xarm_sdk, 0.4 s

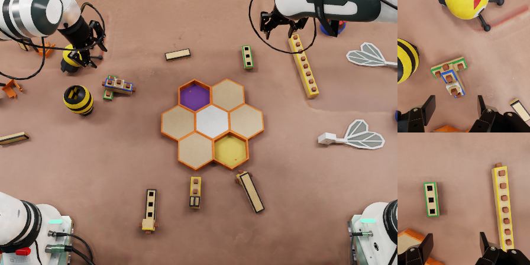R 574 -229 177, -3 -1 -100, 4 -100 1, 69. L 507 351 164, -4 -20 -98, 90 -44 5, 63. Camera -89 19 1042, 36 1 -93, 0 -100 -2
right.set_servo_cartesian([573.7, -228.7, 177.1, 179.5, 2.0, 2.2])
right.set_gripper_position(672)
left.set_servo_cartesian([507.2, 351.1, 164.2, 176.9, 11.5, 63.5])
left.set_gripper_position(614)

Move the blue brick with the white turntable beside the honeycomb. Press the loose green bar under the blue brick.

right.set_servo_cartesian([592.3, -184.5, 130.3, 179.3, 0.4, 2.7])
right.set_gripper_position(675)
left.set_servo_cartesian([491.2, 327.6, 124.9, 178.4, 14.3, 74.8])
left.set_gripper_position(617)
